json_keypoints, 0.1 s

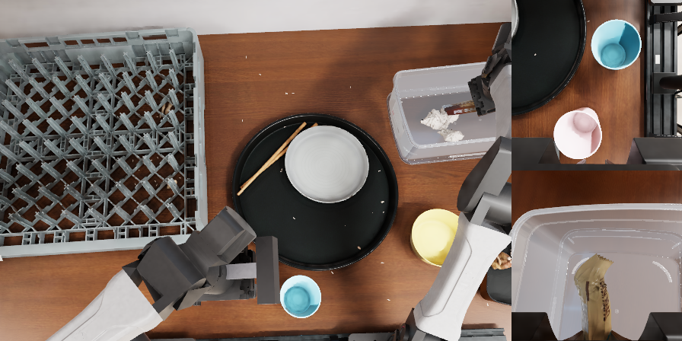R 511 -482 56, 24 -49 -84, -97 -17 -18, 26. L 128 95 158, 5 -32 -95, -100 0 -5, 20. Camera 37 17 902, 36 1 -93, -3 -100 -2
{"right": {"points": [482.4, -423.3, 156.7, 533.2, -478.2, 60.1, 488.9, -485.9, 52.0]}, "left": {"points": [122.3, 133.5, 271.1, 108.0, 94.9, 156.6, 148.2, 95.1, 158.6]}}

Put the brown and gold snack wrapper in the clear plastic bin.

{"right": {"points": [479.4, -426.1, 123.6, 532.8, -478.3, 24.8, 473.2, -487.8, 16.4]}, "left": {"points": [122.4, 133.5, 271.1, 108.1, 94.8, 156.7, 148.1, 95.0, 158.6]}}
